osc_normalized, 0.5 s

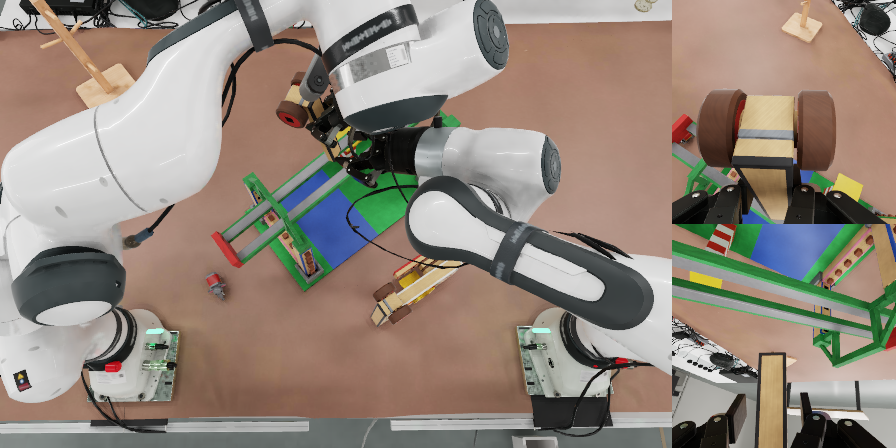R 304 -3 393, 41 69 -59, -90 42 -13, 50. L 325 49 455, 31 51 -80, 92 -38 12, 32. Camera -87 15 1036, 35 1 -94, -1 -100 -1

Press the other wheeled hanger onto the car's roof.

[0.033, 0.055, -0.041, 0.008, -0.005, -0.003, -0.16, 0.000, 0.000, 0.000, 0.000, 0.000, 0.000, 0.99]
